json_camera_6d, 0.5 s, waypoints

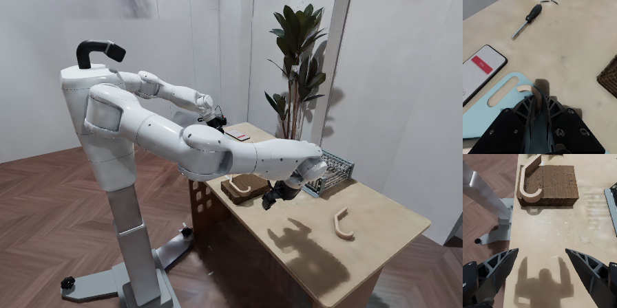R 163 180 918, -23 62 75, 84 -26 47, 88. L -46 -70 1500, 46 83 33, -25 47 -84, 11. Camera 688, 0 -87 -49
{"right": {"position": [0.163, 0.180, 0.918], "rotation": [-0.489, -0.741, 0.460, 0.841, -0.260, 0.475], "gripper": 0.088}, "left": {"position": [-0.046, -0.070, 1.500], "rotation": [0.854, -0.304, -0.422, -0.249, 0.474, -0.845], "gripper": 0.011}}

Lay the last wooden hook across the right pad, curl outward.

{"right": {"position": [0.163, 0.180, 0.918], "rotation": [-0.489, -0.741, 0.461, 0.841, -0.259, 0.475], "gripper": 0.089}, "left": {"position": [-0.049, -0.107, 1.477], "rotation": [0.854, -0.308, -0.419, -0.248, 0.468, -0.848], "gripper": 0.000}}
